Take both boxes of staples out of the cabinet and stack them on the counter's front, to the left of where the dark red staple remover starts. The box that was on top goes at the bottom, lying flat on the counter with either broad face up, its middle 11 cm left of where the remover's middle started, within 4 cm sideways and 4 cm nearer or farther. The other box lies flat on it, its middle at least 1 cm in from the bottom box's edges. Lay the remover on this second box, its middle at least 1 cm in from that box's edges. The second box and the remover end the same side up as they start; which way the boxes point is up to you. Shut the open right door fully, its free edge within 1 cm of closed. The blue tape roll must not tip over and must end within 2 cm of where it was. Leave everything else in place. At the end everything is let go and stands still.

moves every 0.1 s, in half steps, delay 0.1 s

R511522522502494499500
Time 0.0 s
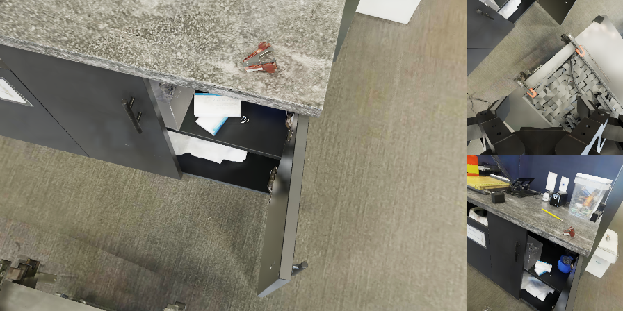C571 R442600251499600501555501416085

R520542541503488497500
R535578571505476495500
R541598588506470493500
R546614599508466494500
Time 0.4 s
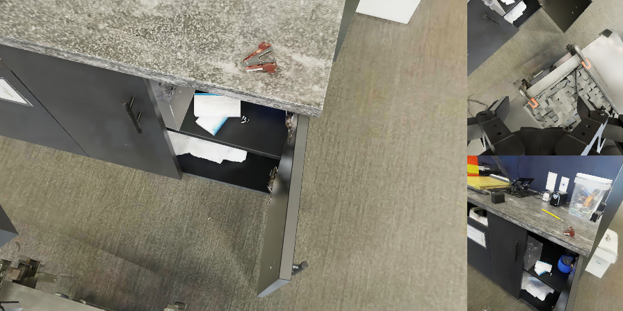C571 R448611262502600505564503423085

R546614599508468494500
R546614597506468493500
R544614599506468493500
R542616596506466493500
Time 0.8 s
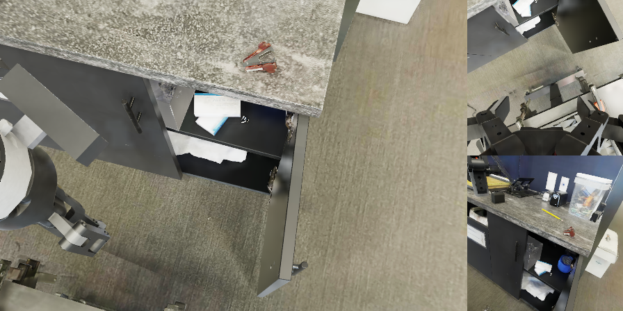C571 R457628279505599511577503436085

R542616596508466494500
R542620590506470493500
R541622588506472493500
R537630578503476495500
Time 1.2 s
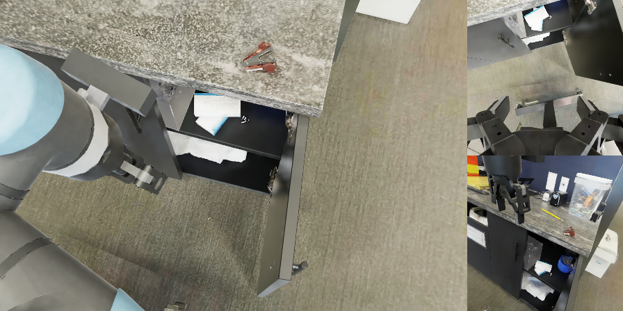C571 R465648296507598517588501452085

R534634573503476495500
R529642562501480496500
R525646552501484496500
R522650541499488498500
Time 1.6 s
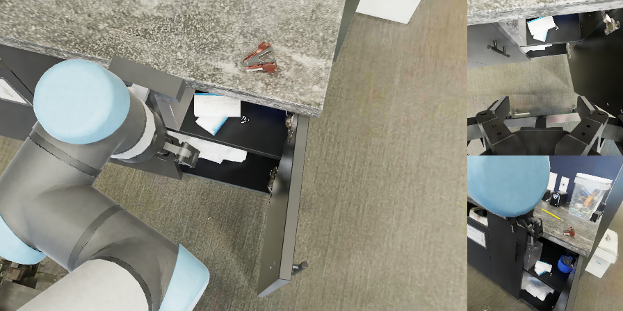C571 R472672309508598520594499465085

R518652534499490498500
R516654527496492499500
R514656525496494499500
R515656523496496499500
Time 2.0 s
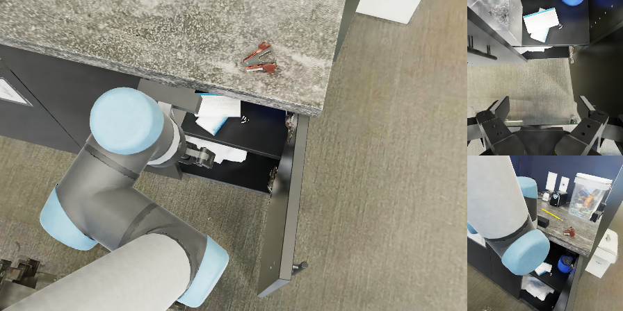C571 R476699316509598520595497470085

R513658522499494498500
R514654525499494498500
R513652530501492496500
R509626558513486491500
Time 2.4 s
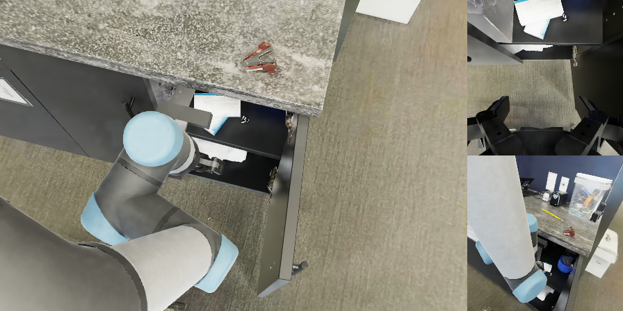C571 R480727321510598520596496473085

R504604584524478488500
R499562610537470485500
R495538617542468484500
R493516602537472485500
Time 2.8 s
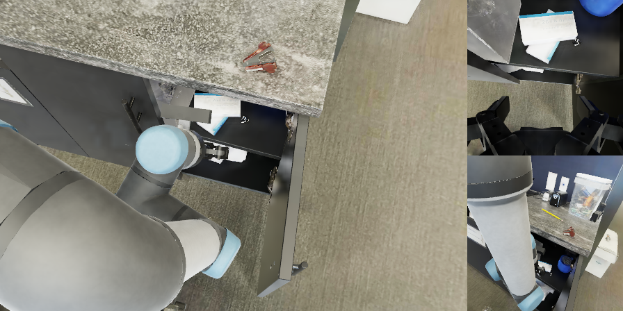C571 R482743337514592537599491485085

R493514581530478487500
R493510540514488493500
R492508514507494498500
R493506496
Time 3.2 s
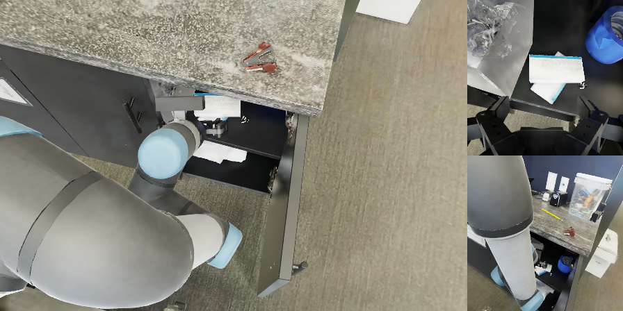C571 R481744350514583554599486495085

R494504498
R495506497
R495506495
R495506495
R495506495
R495506495
R495506495
R495506497
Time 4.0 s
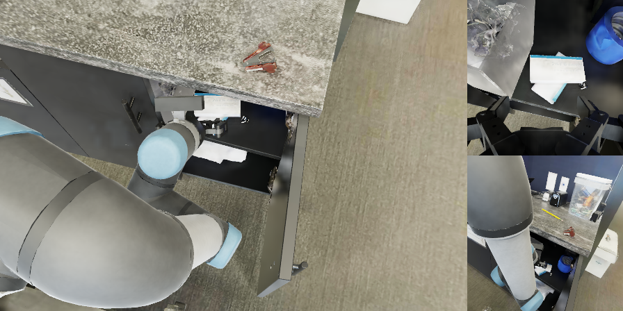C571 R481744350514583554599486495085

R497504497
R496502499
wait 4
R518504509502484501500
R538506521504466499500
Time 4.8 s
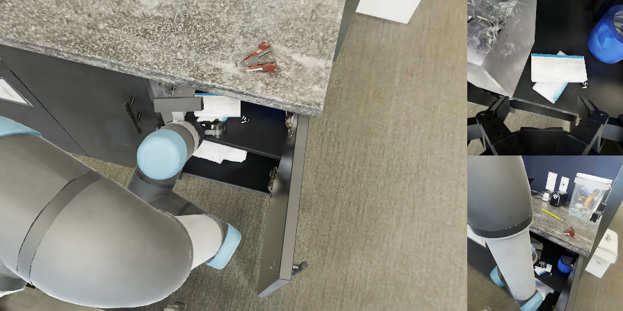C571 R481745350513583554599486496085

R552510560510448492500
R552512591514442485500
R539516618514452479491
R525518621513464476491
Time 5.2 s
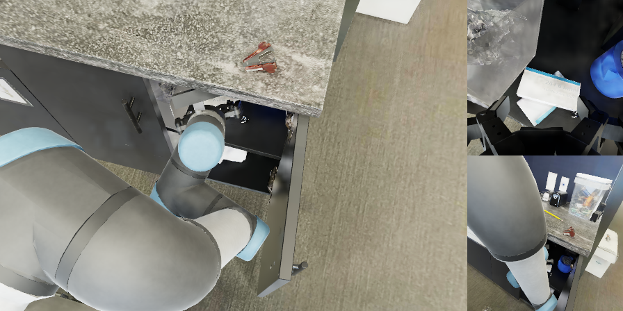C571 R489746362500579562595480525085

R512518625513474476486
R508518624513474475495
R503532588509482482494
R502546548505490489500
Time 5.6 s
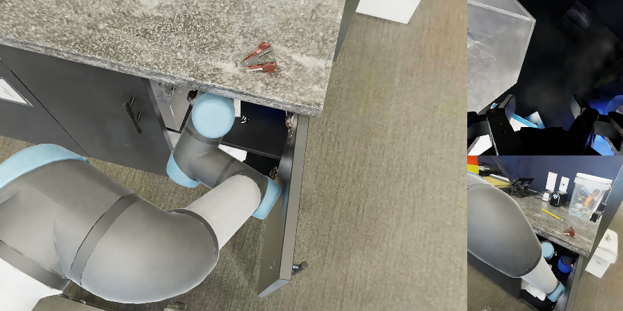C571 R491750384500574568585464539071

R493538494
R487520472502496501500
R481504454499494502500
R487498457499492502500
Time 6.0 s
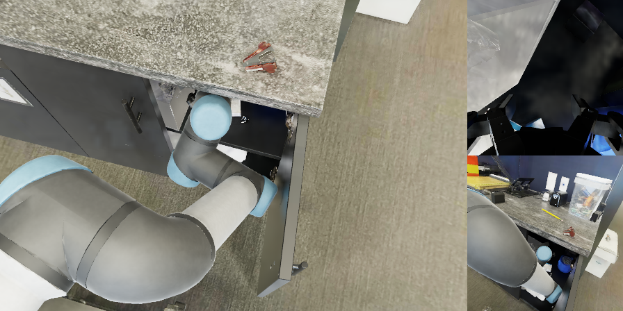C571 R489756382498573568582462542070

R487496455497494505500
R489496456495496509500
R494496455494504513500
R498496454494510513500
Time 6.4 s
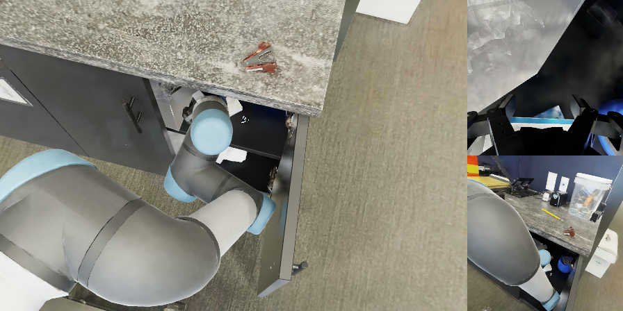C571 R486757375493575566582467546070

R505498452494518513500
R509496453495522511500
R514478464497530512500
R516460477497534512500
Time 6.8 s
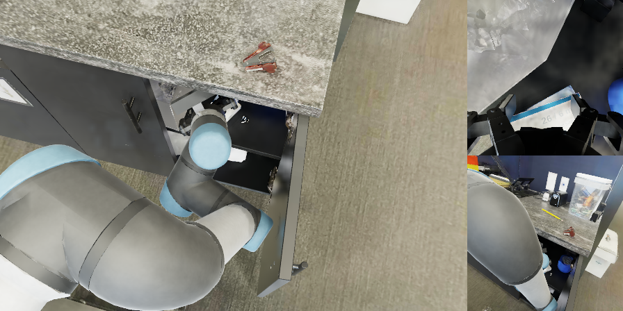C571 R485758366494577564589475538070

R522464481495556517500
R524482480492572523500
R523494477491586527500
R523494477491584527500
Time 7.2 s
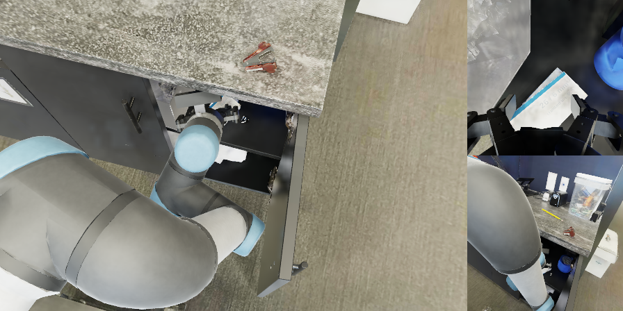C571 R488754361508580560599488504070

R521494477493584527500
R521494477493584527500
R517494482494570521500
R514492487495556517500
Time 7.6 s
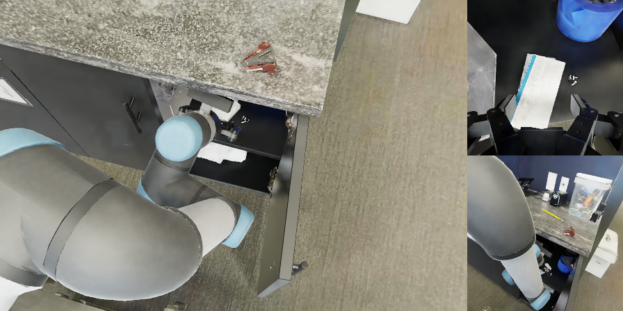C571 R492755356523586545585504448070

R507492496498528508500
R506490502501512504500
R503490505
R505490505
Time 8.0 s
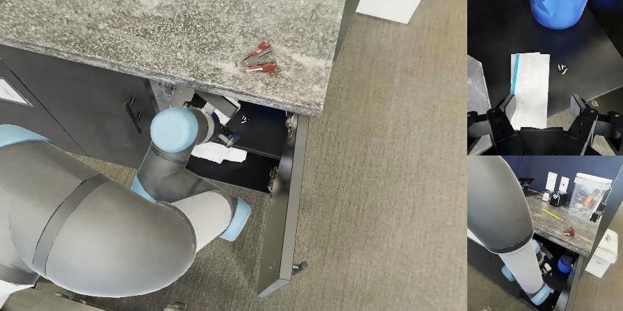C571 R492755355525588541578507438070

R505490505
R505490505
R505490505
R505490505
R503492505
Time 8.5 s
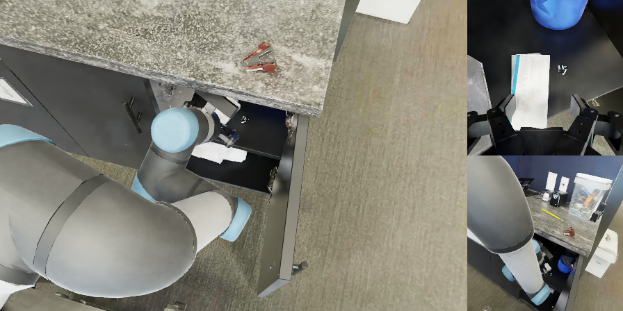C571 R493755355525588541578507438070

R503494503
R503496503
hold
hold
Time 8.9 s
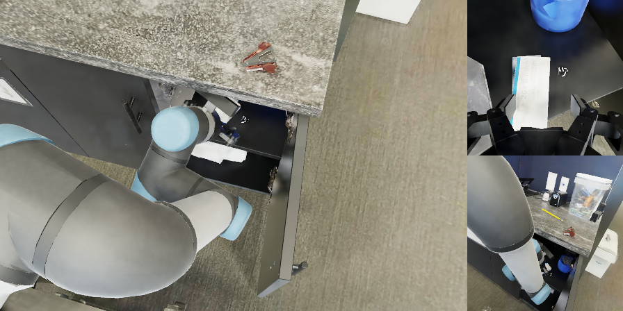C571 R493754355525587542578507438070

hold
hold
R499504512499500498510
R495506526497500497510
R496520532497500497512
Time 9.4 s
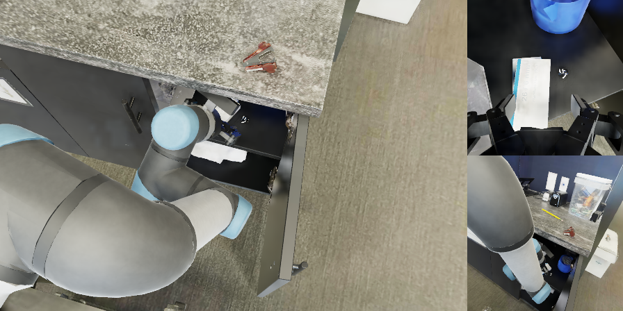C571 R493754357526587542578507438075

R499534529
R500538516
R499534510
R496524499
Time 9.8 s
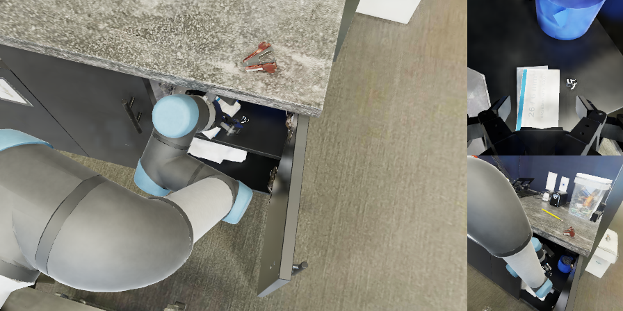C571 R494757362527587541578505438082

R495518497
R493512494
R493512494
R493512494
R493512494
R493512494
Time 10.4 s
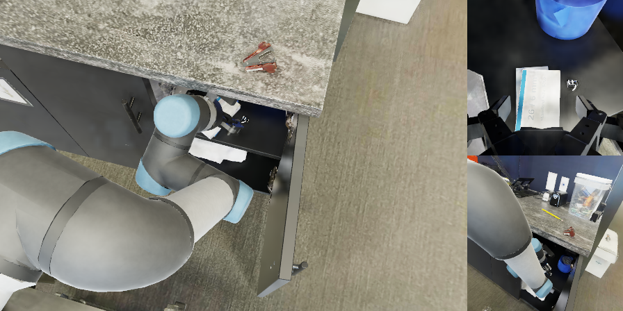C571 R494758363527587541578505438082

R495510495
R497506497
R497504497500500500460
R498502499500500500460
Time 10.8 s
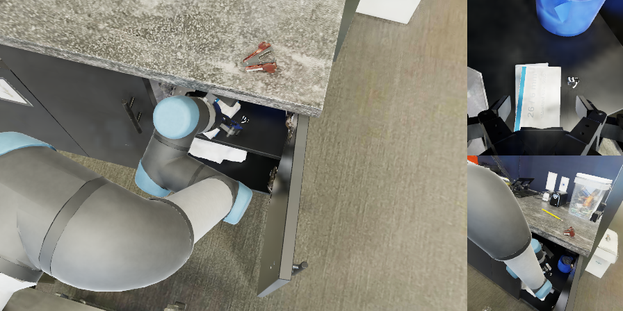C571 R494759362527587541578505438082

R498502499500500500460
R498502499500500500469
R499504498500500500483
R499504498500500500483
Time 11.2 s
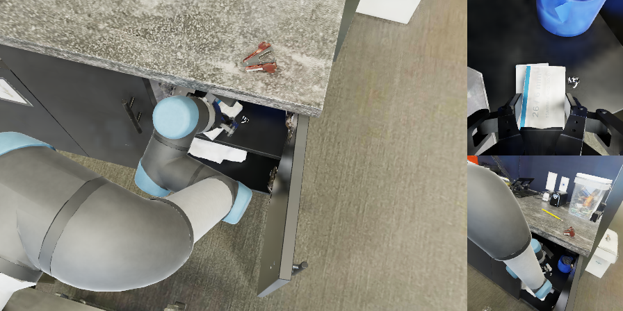C571 R494759362527587541578505438053

R499504498500500500483
R499504498
R499504498
R499504498
R499504498
R499502498
R499504498
R499504498
R499502498
R499502498
R499504498
R499504498
R499502498
R498490491
R498476485
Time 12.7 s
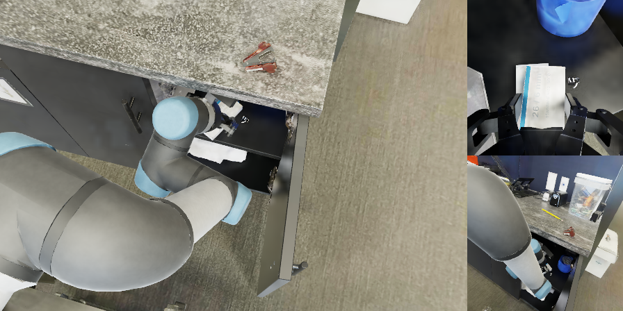C571 R493759362527587541578505438053

R478464442496500501490
R462454409493500502490
R445452375491502502490
R441450372494502500490
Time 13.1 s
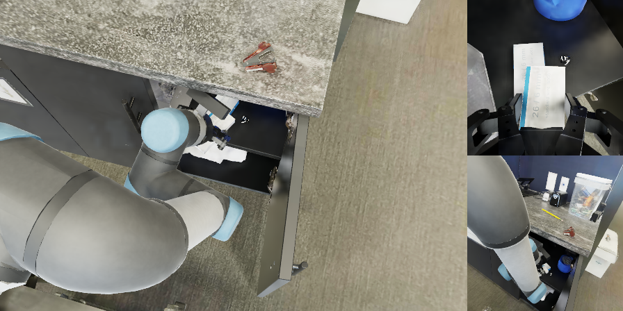C571 R488755350526589538578504438053

R444422384496508499490
R449392404498512499490
R464354441501520498490
R474340466502522499490
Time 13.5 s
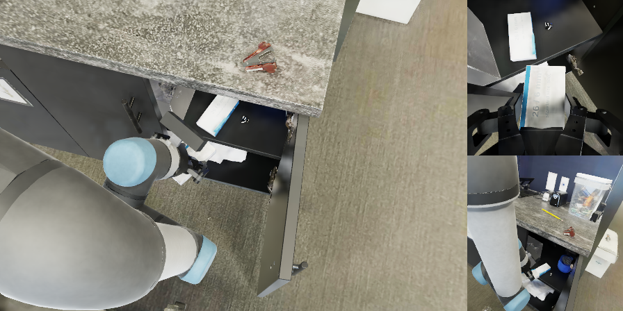C571 R477742329527591533574502433053

R484328490505524497490
R486330492505526497490
R485330496505526495490
R483328493505526497490
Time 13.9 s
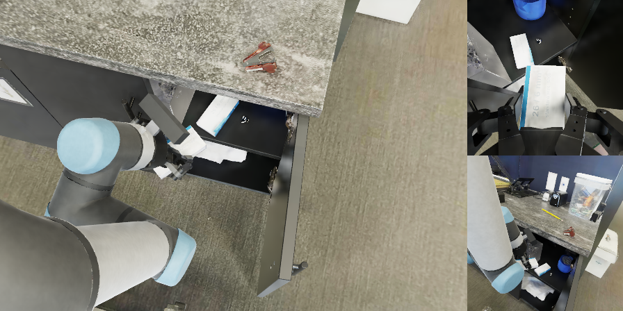C571 R473714325533590529563502422053

R483328493507524498490
R484328491507526498490
R486330496505526495490
R488330499505528497490
